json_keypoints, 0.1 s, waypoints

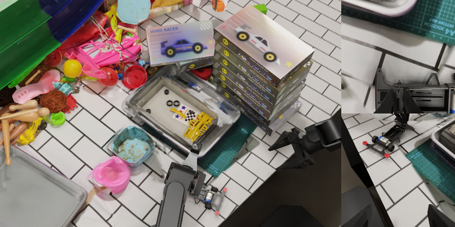R 263 -78 108, 41 71 -57, 87 -50 0, 59. L 403 137 48, 17 -31 -93, -90 -44 -2, 10. Camera 122 459 1151, 38 -34 -86, -67 -74 0
{"right": {"points": [213.8, -163.4, 176.8, 228.8, -58.2, 108.2, 297.4, -98.0, 108.2]}, "left": {"points": [382.7, 174.6, 160.0, 389.7, 130.3, 47.6, 416.8, 143.6, 48.1]}}

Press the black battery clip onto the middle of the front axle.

{"right": {"points": [214.3, -162.2, 177.9, 228.9, -57.1, 109.0, 298.2, -97.2, 109.1]}, "left": {"points": [381.5, 176.0, 146.9, 391.8, 134.5, 34.3, 409.7, 143.5, 34.4]}}
